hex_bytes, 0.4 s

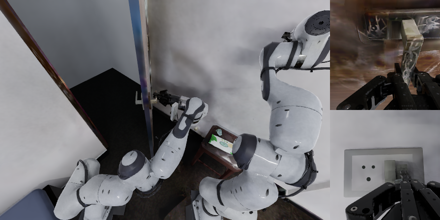R 665 265 690, 56 43 71, -78 0 62, 0. L -46 604 627, -93 0 36, 0 -100 0, 18. Camera 1074, 2 77 64, 100 -3 0

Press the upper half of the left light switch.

81E802878800800800FEE80780080B800800800FEE
